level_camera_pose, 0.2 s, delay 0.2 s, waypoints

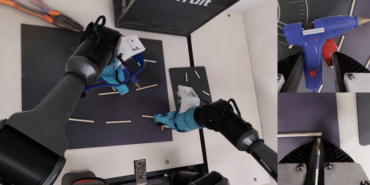R 429 704 74, 1 100 -2, 100 -1 -6, 3. L 221 662 203, 37 93 2, 51 -18 -84, 45. Camera 720, 42 88 21, 90 -43 0
R607676268501600498600499494003 L555665301537593502551482416045

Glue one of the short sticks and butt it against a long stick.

R607676270501600498600499495000 L555665301538593502550482416000
